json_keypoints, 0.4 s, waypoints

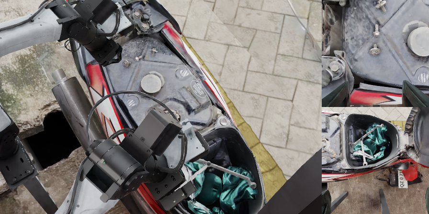R 275 -161 522, 49 -2 -87, -3 -100 1, 98. L 356 253 331, 40 1 -92, 8 -100 2, 55. Camera 81 -414 1444, 24 37 -90, 84 -54 0
{"right": {"points": [215.8, -158.8, 626.0, 276.6, -102.0, 521.4, 273.5, -219.9, 522.0]}, "left": {"points": [308.0, 251.5, 440.7, 359.3, 216.0, 331.6, 353.1, 290.3, 330.0]}}

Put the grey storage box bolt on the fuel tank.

{"done": true}
